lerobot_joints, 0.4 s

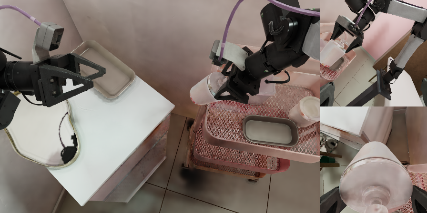R joints 6 109 80 -55 -30 -61, 363 -189 105, 5 51 -86, 93 -33 -14, 73. L joints -9 94 40 52 81 -43, 302 95 237, 1 -100 -1, -72 -1 70, 89. Camera 83 -38 607, 40 1 -92, 2 -100 -1
{"right_j1.pos": 5.6, "right_j2.pos": 109.0, "right_j3.pos": 80.0, "right_j4.pos": -54.8, "right_j5.pos": -29.9, "right_j6.pos": -61.2, "right_grip.pos": 82, "left_j1.pos": -8.8, "left_j2.pos": 93.8, "left_j3.pos": 39.9, "left_j4.pos": 52.2, "left_j5.pos": 80.9, "left_j6.pos": -42.5, "left_grip.pos": 100}

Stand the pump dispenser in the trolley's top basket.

{"right_j1.pos": 6.2, "right_j2.pos": 116.3, "right_j3.pos": 85.5, "right_j4.pos": -58.2, "right_j5.pos": -12.6, "right_j6.pos": -77.1, "right_grip.pos": 66, "left_j1.pos": -8.8, "left_j2.pos": 93.8, "left_j3.pos": 39.9, "left_j4.pos": 52.2, "left_j5.pos": 80.9, "left_j6.pos": -42.5, "left_grip.pos": 100}
